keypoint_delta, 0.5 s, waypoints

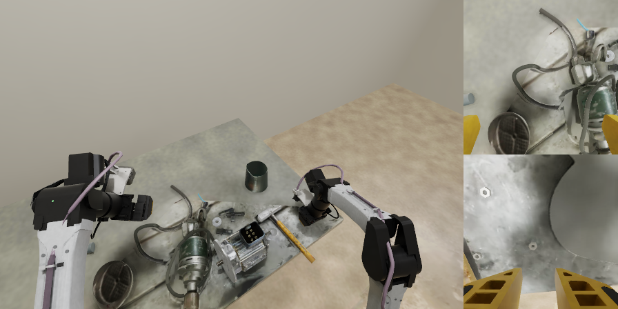R 314 822 437, -2 100 8, 89 -2 45, 24. L -276 554 331, 3 87 50, 100 0 -5, 94. Camera 874, 1 72 69, 100 -2 0

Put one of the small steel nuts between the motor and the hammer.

R498502500498501497505500502
